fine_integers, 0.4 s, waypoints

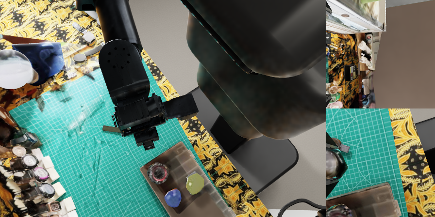R 163 -91 69, 0 0 -100, 29 96 0, 43. L 262 234 294, 96 -13 -23, -14 -99 -1, 107. Camera 227 83 830, -18 -26 -95, -82 58 0
16293,-9081,6882,-4641,-31055,57,4281,26193,23387,29443,24021,-1813,18958,10660

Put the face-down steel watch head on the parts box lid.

14098,-2644,6882,-1932,-31345,87,0,26193,23387,29443,24020,-1813,18958,10660
